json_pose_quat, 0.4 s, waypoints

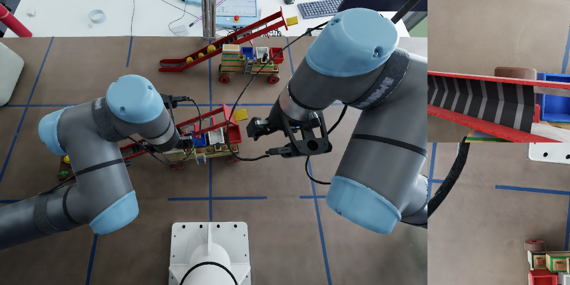R 355 -171 241, 0 0 -100, -10 99 0, 84. L 349 112 142, 1 -1 -100, 11 -99 1, 64. Camera 184 -5 699, 32 -2 -95, -3 -100 1
{"right": {"position": [0.355, -0.171, 0.241], "rotation": [0.000, -0.050, 0.999, 0.001], "gripper": 0.084}, "left": {"position": [0.349, 0.112, 0.142], "rotation": [0.006, 0.998, 0.057, 0.005], "gripper": 0.064}}

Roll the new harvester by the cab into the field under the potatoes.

{"left": {"position": [0.343, 0.155, 0.140], "rotation": [0.002, 0.998, 0.056, 0.002], "gripper": 0.023}}
